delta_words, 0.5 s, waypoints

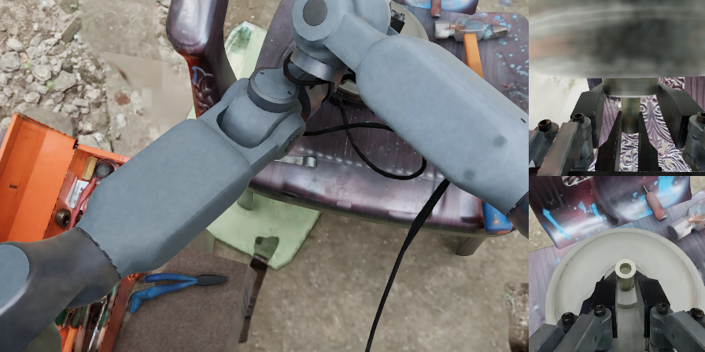R 119 782 431, 26 85 47, 86 2 -51, 15. L 115 808 426, 55 51 66, -78 1 63, 41. Camera 859, -6 97 24, 100 6 0

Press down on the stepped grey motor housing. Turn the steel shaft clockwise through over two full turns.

R right 2 down 2 cw 1 open 15 L right 0 tipaway 0 close 20
